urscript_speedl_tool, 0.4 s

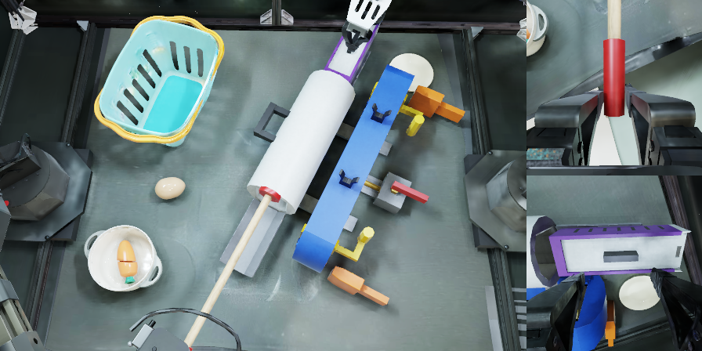R 181 719 580, -9 99 5, 45 -1 89, 69. L -142 680 -42, 16 93 32, 88 1 -47, 20. Camera 855, -1 93 36, 100 1 0

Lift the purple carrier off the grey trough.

speedl(in_tool([0.000, 0.012, 0.000, 0.05, 0.01, -0.36]), a=5) # right
rq_move(0) # right
speedl(in_tool([0.107, 0.061, 0.020, -0.10, -0.01, -0.04]), a=5) # left
rq_move(255) # left
